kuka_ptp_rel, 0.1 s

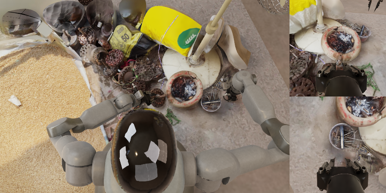R joints -8 23 -43 81 -16 -11 -69, 432 -489 223, 1 -10 -99, 100 9 0, 34. L joints 33 -56 37 -88 -34 25 8, 444 -57 169, 37 -63 -68, -86 -51 1, 20. Camera -4 -2 1552, 31 2 -95, 5 -100 0

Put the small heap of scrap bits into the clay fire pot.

R: GRIP(34.9)
L: PTP_REL {A1 -0.19, A2 -1.65, A3 0.25, A4 0.54, A5 0.34, A6 0.09, A7 -0.48}
L: GRIP(15.7)
